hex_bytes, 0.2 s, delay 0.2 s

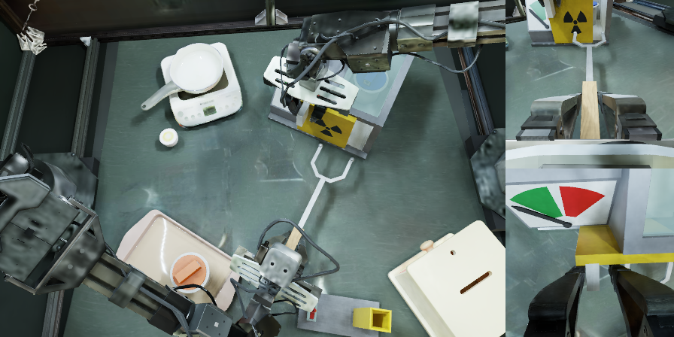R 57 619 345, 3 100 8, 88 1 -47, 23. L 30 679 125, 42 44 79, 88 2 -47, 18. Camera 732, -6 93 36, 100 7 0

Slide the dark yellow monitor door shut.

8048667F5800800800A35800800800800800800EFA
